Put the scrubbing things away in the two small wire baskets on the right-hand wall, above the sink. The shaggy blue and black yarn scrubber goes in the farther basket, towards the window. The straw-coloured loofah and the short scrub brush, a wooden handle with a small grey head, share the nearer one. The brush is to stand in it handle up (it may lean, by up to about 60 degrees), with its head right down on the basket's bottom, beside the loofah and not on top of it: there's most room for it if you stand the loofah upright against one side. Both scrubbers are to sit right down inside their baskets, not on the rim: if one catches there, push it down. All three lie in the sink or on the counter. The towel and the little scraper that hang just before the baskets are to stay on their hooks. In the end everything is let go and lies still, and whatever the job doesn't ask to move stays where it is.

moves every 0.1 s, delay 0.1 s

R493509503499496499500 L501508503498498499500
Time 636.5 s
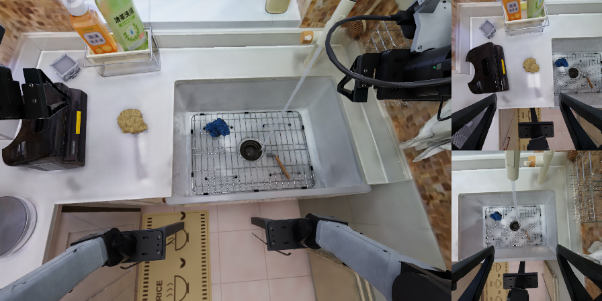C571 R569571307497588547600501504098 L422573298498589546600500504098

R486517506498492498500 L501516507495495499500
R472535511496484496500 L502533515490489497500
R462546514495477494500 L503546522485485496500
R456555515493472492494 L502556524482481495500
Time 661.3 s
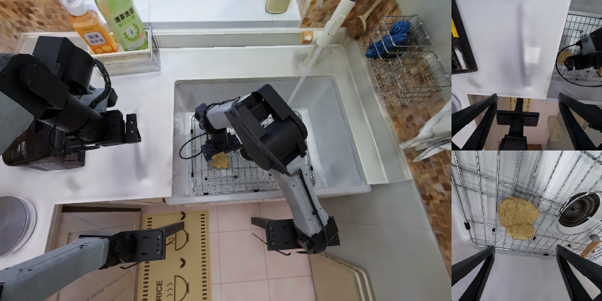C571 R504682305509598482592499539097 L439610293498600507599500517096

R487498518507499503500
R488496517506499503500
R488496517506499503500
R489496516506499503500
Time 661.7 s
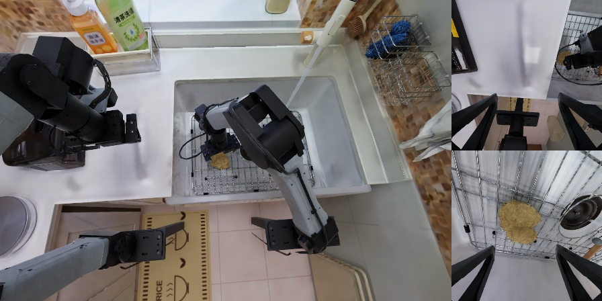C571 R503683305508598482592499539097 L439610293498600507599500517096

R489496516506499503500
R490496516506499503500
R490496516506499502500
R490496515506499502500
R490496516506499502500
R490496516506499503500
R490496516507499503500
R490496515506499502500
R491496514506499502500
R491496515506499502500
R491496515506499502500
R491496515506499502500
R488503517506503502500
R485511519506507502500
R487528515505509501500
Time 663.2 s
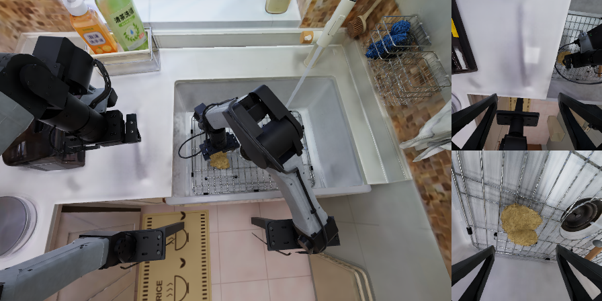C571 R502684307507598483592500538097 L439610293498600507599500517096

R489541511504509501500
R492536507503507500500
R493524506503505500500
R491510510504503502500
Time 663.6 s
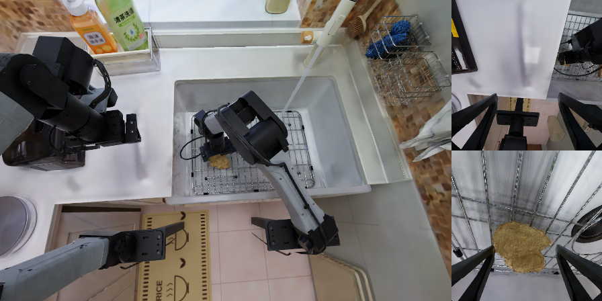C571 R501697307507598483595499533097 L439610293498600507599500517096

R489503513506502503500
R491500512505502502492
R493499510504502501492
R494499510504502501484
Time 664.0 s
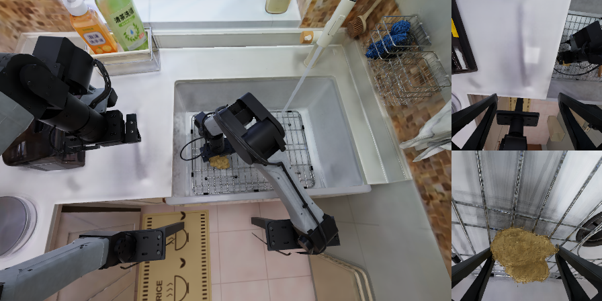C571 R500699307506598483595499532091 L439610293498600507599500517096

R494500510504502501484
R494499510504502501484
R494499510504502501488
R494499510504502501490
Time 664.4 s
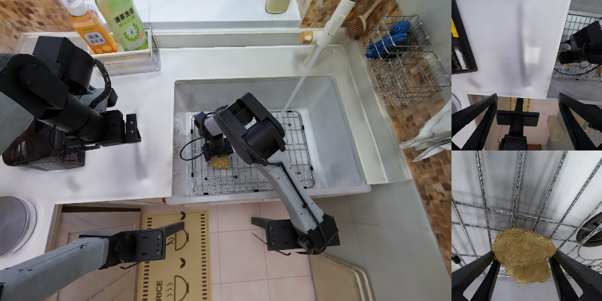C571 R500699307506598483595500532073 L439610293498600507599500517096

R494499510504502501492
R494492510504502501492
R495485509504501501490
R496471507503501500490
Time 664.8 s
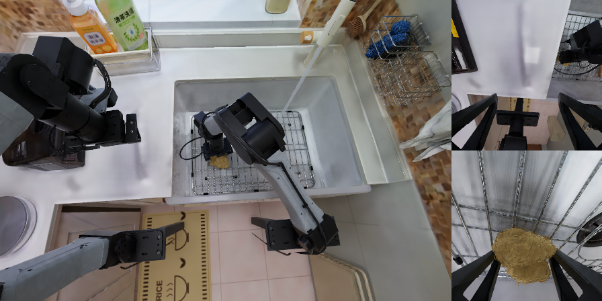C571 R499699308506599484595500531073 L439610293498600507599500517096

R496457507503500501490
R494450510504500502490
R492449512506500503490
R494469509505500502490
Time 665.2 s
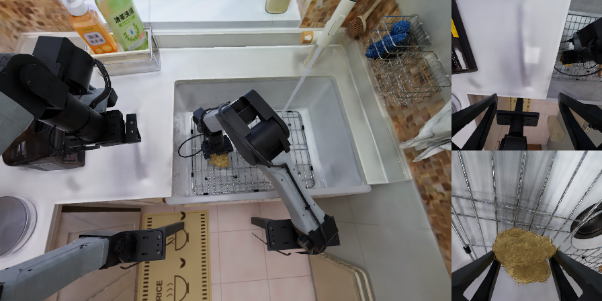C571 R499691309506598484595499530073 L439610293498600507599500517096

R498489504503500501490
R501496501
R502495500
R502495500
R502495500
R502495500
R502495500
R502495500
R502495500
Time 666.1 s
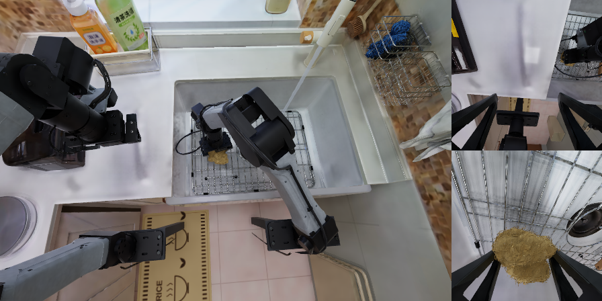C571 R498688310505599485595500530073 L439610293498600507599500517096

R500494502
R498494503
R498493504
R498493504
R498493504
R498482505503500501505
R498470505
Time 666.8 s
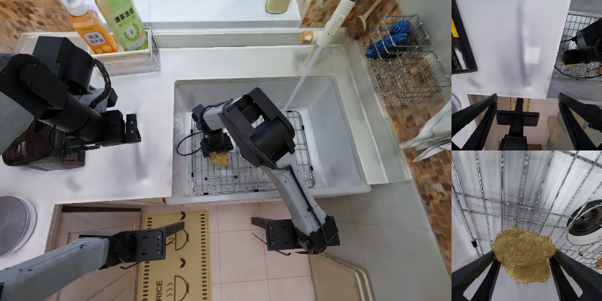C571 R499688308505599484595500530073 L439610293498600507599500517096

R504446507504501501500
R510428508505502500500
R524422511512508500500
R536425515518513499500
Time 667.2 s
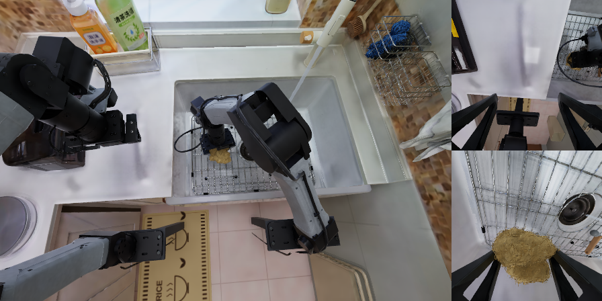C571 R500672308505599486595499530073 L439610293498600507599500517096

R552431515520518496500
R559436516521520495500
R562439515521521494500
R563439514521521493500
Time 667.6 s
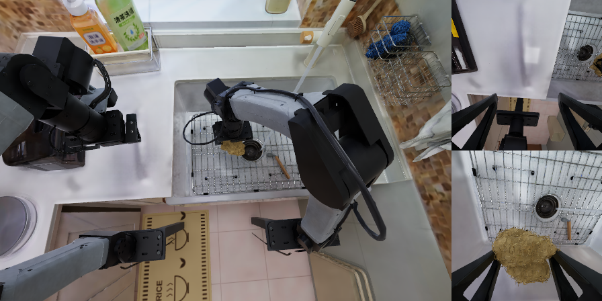C571 R514648310505600505599495514073 L439610293498600507599500517096

R564439513521522492500
R564439512520523491500
R565439511520523491500
R565439511520524491500
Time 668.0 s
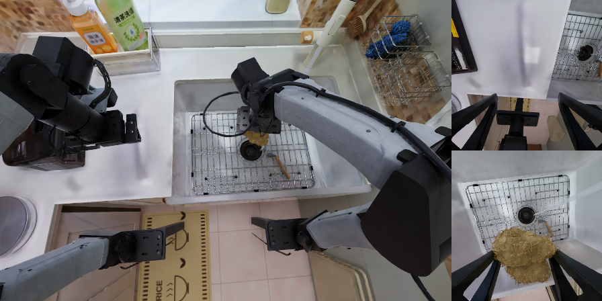C571 R532628314512596524599490490073 L439610293498600507599500517096

R566439510520524490500
R566437511520525490500
R565433514521525490500
R564428516522525490500
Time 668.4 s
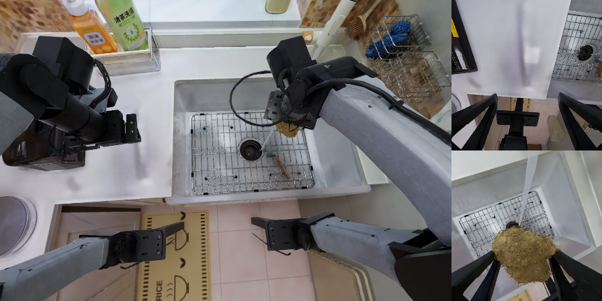C571 R551611315526589536593487465073 L439610293498600507599500517096

R566427515522525489500
R568429514522526489500
R570432514521526488500
R572434514520527488500
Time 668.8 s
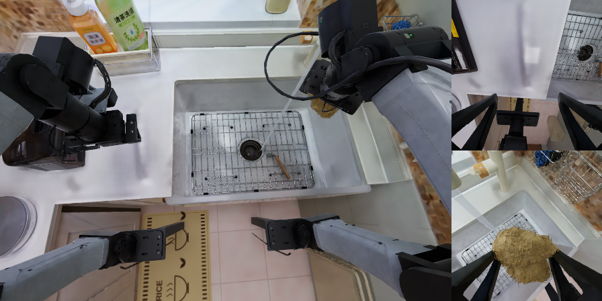C571 R570591321543578545580490440073 L439610293498600507599500517096

R574439516519527488500
R576446519519528488500
R575464522511528489500
R574476522504528492500
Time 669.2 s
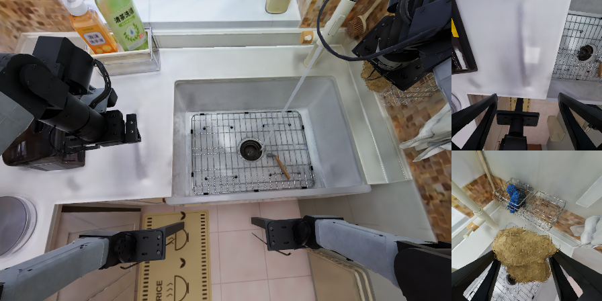C571 R592572327563563546560499420073 L439610293498600507599500517096

R573487525501528494500
R572493525501528495500
R568503516502527496500
R565511506502526497500
